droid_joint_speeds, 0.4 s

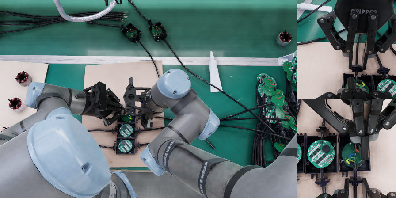R joints -43 -101 -138 -17 102 -41, 359 45 29, 1 32 -95, 100 -1 1, 23. L joints -57 -96 -143 -61 48 129, 371 99 43, 7 -76 -65, -100 -9 0, 0. Camera 78 -7 973, 34 3 -94, 2 -100 -2

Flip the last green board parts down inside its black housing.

[-0.06, -0.05, 0.08, -0.05, 0.02, -0.06, 1.00, -0.07, -0.10, 0.10, 0.06, -0.03, -0.09, 1.00]
